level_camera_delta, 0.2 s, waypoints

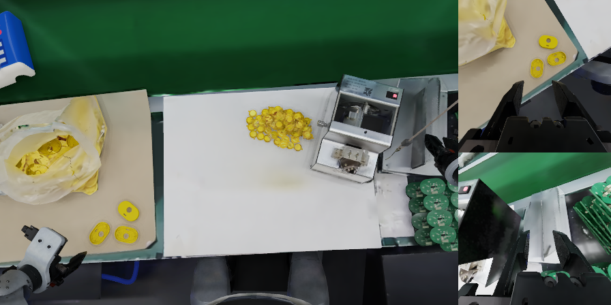R 370 750 174, -7 68 73, 96 24 -14, 35. L -366 758 -40, 24 89 40, 87 -1 -49, 45. Camera 851, -6 98 20, 100 6 0

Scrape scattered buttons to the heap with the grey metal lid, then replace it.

done
